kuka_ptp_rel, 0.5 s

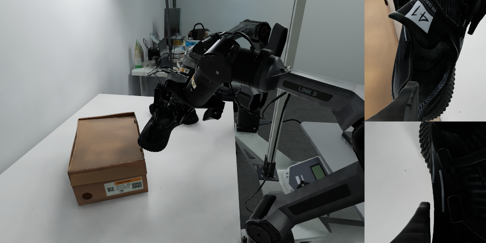R joints 41 82 -63 26 33 -59, 278 2 207, 35 59 -73, 94 -23 27, 86. L joints -32 56 -61 -22 59 67, 200 109 283, 36 -57 -74, -92 -11 -37, 100. Camera 121 661 552, 14 -86 -48, -99 -16 0

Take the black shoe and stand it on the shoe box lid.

R: PTP_REL {A1 -0.40, A2 5.72, A3 -5.91, A4 -20.90, A5 -5.42, A6 35.19}
R: GRIP(51.3)
L: PTP_REL {A1 0.18, A2 0.96, A3 0.13, A4 -2.34, A5 -0.83, A6 1.34}
L: GRIP(100.0)
